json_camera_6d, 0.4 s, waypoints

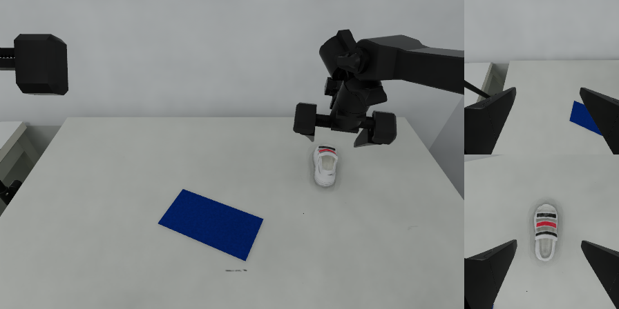R 223 -30 633, 8 44 89, 98 14 -16, 86. L -277 -102 388, 1 -8 100, 100 1 -1, 86. Camera 523, -1 -72 -69
{"right": {"position": [0.223, -0.030, 0.633], "rotation": [0.198, -0.887, 0.417, 0.976, 0.142, -0.162], "gripper": 0.086}, "left": {"position": [-0.277, -0.102, 0.388], "rotation": [0.010, -0.997, -0.083, 1.000, 0.011, -0.013], "gripper": 0.086}}

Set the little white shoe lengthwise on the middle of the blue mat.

{"right": {"position": [0.213, -0.018, 0.650], "rotation": [0.212, -0.870, 0.445, 0.972, 0.142, -0.186], "gripper": 0.086}, "left": {"position": [-0.277, -0.102, 0.388], "rotation": [0.010, -0.996, -0.083, 1.000, 0.012, -0.013], "gripper": 0.086}}
